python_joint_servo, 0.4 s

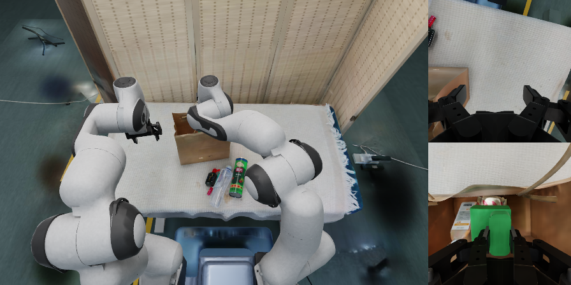R joints 29 22 0 -99 -2 129 -25, 609 75 242, 14 4 -99, 17 -99 -1, 24. L joints -10 -19 18 -133 7 114 127, 443 326 330, -1 0 -100, -22 98 1, 79. Camera -131 27 1205, 55 1 -84, 4 -100 1
right.servo_j([0.506, 0.381, -0.008, -1.728, -0.042, 2.256, -0.431])
right.gripper.move(0.024)
left.servo_j([-0.167, -0.336, 0.310, -2.320, 0.114, 1.989, 2.213])
left.gripper.move(0.079)

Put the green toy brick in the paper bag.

right.servo_j([0.515, 0.473, 0.003, -1.752, -0.069, 2.387, -0.442])
right.gripper.move(0.000)
